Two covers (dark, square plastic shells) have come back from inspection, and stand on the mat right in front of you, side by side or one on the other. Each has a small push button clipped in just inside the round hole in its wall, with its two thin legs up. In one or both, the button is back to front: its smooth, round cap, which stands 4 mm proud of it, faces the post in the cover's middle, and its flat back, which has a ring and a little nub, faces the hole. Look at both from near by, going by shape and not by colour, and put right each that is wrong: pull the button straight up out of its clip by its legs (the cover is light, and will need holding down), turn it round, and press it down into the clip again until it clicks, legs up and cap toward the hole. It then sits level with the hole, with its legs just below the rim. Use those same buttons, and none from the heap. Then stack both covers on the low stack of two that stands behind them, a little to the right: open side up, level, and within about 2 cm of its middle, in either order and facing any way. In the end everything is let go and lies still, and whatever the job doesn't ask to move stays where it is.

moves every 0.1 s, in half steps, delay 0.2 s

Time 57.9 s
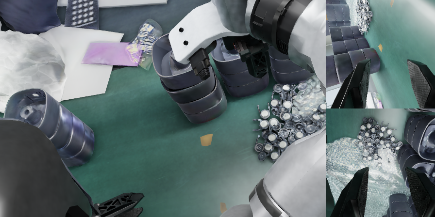C558 R489624329494600500472498596041e514575290 L440659296576548544457587478041e377625239

R498508496
R498504498
hold
hold
hold
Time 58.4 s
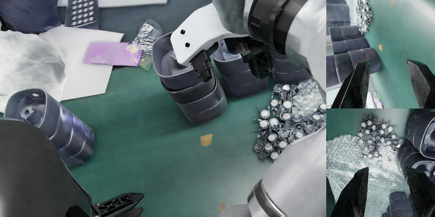C558 R489625328495600499472499596041e514575290 L440659296576548544457587478041e377625239

hold
hold
hold
hold
hold
